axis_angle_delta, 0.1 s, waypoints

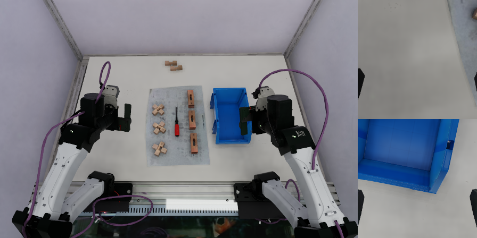R 222 -259 201, 72 16 -67, 22 -98 -1, 87. L 242 246 194, 75 -16 -65, -20 -98 1, 87. Camera -173 1 948, 48 2 -88, 1 -100 -2

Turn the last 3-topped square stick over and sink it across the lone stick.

right position: 0.0 0.0 0.0; rotation: -0.48 0.27 -0.84 0.8; gripper: 8.7
left position: -1.9 1.7 0.4; rotation: 0.33 0.92 0.21 2.6; gripper: 8.7
